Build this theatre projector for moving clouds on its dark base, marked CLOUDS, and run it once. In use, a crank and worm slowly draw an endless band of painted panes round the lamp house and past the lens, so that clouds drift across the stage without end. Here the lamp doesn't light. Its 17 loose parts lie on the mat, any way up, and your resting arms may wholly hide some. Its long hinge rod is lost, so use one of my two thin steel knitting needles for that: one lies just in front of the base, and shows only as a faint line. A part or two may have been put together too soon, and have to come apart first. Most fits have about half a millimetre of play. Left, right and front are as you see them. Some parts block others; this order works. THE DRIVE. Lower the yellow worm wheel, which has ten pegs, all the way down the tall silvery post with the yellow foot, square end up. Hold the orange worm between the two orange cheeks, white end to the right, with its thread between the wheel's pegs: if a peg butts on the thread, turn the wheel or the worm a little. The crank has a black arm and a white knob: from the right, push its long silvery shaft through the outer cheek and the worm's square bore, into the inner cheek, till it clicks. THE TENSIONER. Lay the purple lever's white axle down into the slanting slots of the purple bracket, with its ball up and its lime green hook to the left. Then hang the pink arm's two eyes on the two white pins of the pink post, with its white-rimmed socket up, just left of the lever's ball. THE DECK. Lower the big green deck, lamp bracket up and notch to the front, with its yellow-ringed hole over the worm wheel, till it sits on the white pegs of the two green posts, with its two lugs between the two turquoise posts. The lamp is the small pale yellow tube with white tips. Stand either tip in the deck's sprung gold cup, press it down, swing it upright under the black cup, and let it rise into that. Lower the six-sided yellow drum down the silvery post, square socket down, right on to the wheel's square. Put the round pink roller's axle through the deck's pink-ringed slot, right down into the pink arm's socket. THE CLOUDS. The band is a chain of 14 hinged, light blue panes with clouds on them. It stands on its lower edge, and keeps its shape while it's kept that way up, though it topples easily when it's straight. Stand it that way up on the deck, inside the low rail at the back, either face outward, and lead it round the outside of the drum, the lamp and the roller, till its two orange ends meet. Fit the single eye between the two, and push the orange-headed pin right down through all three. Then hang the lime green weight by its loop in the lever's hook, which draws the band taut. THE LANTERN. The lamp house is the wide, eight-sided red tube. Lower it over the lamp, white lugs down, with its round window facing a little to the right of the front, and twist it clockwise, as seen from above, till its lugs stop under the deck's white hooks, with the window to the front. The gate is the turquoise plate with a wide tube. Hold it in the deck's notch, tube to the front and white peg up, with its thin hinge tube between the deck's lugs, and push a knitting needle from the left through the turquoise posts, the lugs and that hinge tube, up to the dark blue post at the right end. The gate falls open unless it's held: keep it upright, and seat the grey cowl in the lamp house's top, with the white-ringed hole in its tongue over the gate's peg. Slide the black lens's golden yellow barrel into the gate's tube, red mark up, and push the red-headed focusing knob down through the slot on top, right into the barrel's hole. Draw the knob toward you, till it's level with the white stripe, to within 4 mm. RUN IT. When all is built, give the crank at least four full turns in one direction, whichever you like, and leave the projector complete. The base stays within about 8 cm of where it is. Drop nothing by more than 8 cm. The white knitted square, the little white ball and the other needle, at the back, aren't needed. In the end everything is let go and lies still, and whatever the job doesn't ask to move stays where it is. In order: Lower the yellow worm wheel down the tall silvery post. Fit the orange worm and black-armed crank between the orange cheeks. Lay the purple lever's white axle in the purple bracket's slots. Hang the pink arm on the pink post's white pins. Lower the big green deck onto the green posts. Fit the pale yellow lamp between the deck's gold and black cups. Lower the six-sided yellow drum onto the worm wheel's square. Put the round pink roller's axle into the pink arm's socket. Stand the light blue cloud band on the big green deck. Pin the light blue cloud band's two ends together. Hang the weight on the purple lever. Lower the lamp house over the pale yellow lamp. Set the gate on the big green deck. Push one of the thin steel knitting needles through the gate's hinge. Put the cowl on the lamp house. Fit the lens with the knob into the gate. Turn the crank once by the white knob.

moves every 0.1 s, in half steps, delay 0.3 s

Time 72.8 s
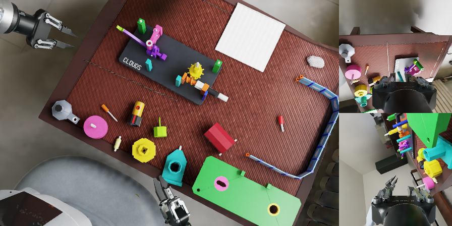C582 R498741238460497592463592487041e556662143 L442734331557582501540472587027e341610298

R593552440503538480500e467534468
R599560456500538472500e461538464
R596550470498536473500
R585542477495530476500
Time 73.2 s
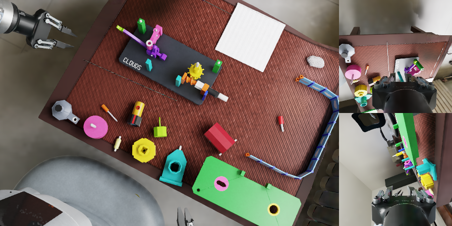C582 R516749221485496599468595499041e552665138 L442734331557582501540472587027e341610298

R573536483495526481500
R572534486495526481500e464520467
R570532487495526481500e455522461
R575530483495526481500
